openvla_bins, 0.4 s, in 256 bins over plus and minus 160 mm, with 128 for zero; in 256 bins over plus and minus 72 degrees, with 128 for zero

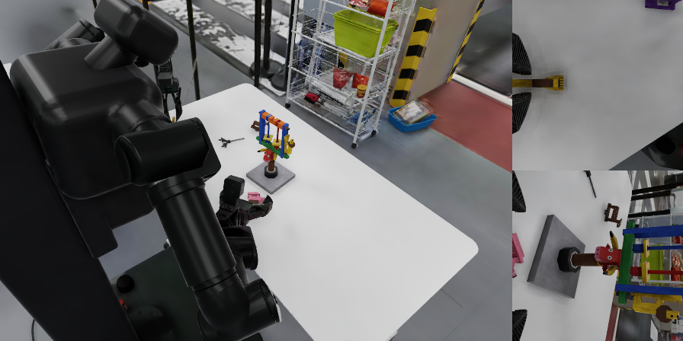R -4 62 1167, 35 -38 86, 93 27 -27, 94. L -340 -210 1520, 2 88 48, -99 9 -12, 20. Camera 924, 1 -73 -69

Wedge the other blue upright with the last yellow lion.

128 128 128 128 128 128 255 129 124 125 128 128 128 0
